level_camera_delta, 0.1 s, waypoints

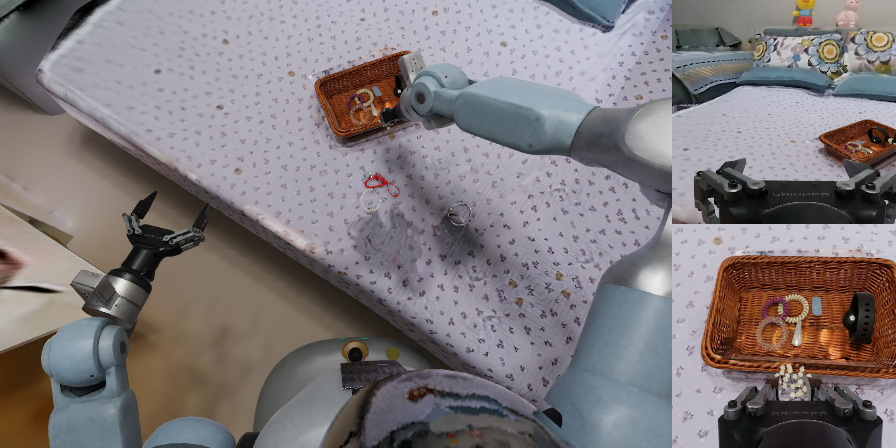R 129 820 560, -18 89 41, 92 0 40, 29. L -286 662 283, 25 26 93, 97 -3 -25, 104. Camera 926, 0 94 33, 100 0 0

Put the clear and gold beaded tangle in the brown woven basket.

R479501530500501501471
